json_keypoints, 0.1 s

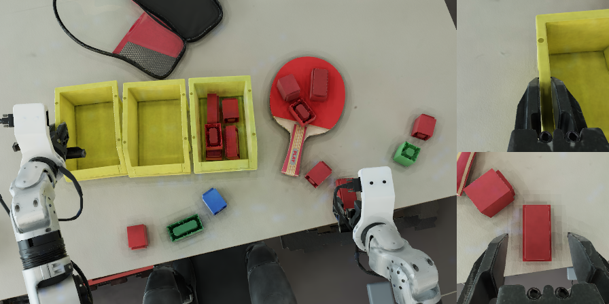R 216 -299 40, 63 -9 -77, -15 -99 -1, 57. L 468 200 72, 79 -11 -60, -14 -99 0, 11. Camera 145 -45 838, 26 -6 -96, -23 -97 0
{"right": {"points": [140.8, -287.9, 132.9, 222.2, -260.5, 40.6, 210.6, -337.1, 40.1]}, "left": {"points": [372.4, 213.2, 143.2, 465.7, 184.3, 71.7, 469.9, 215.2, 71.6]}}

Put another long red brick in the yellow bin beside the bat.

{"right": {"points": [149.1, -288.1, 113.1, 230.0, -260.5, 20.3, 218.2, -337.6, 19.9]}, "left": {"points": [372.4, 213.4, 143.1, 466.4, 189.8, 71.7, 469.2, 209.6, 71.6]}}
